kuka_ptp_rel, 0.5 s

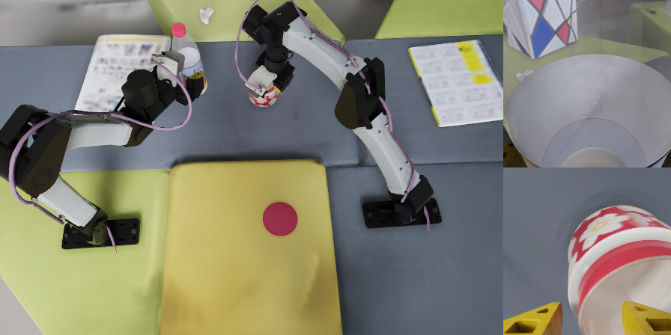R joints 39 146 146 -87 0 -99, 386 -87 95, 5 3 -100, 67 74 6, 36. L joints -33 96 40 45 1 0, 392 141 171, 82 -55 -19, -56 -83 0, 66. Camera -191 0 885, 38 -1 -93, -7 -100 -2

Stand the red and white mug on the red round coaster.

R: PTP_REL {A1 -0.07, A2 -0.29, A3 -0.62, A4 0.30, A5 0.00, A6 -0.07}
R: GRIP(35.9)
L: GRIP(60.4)
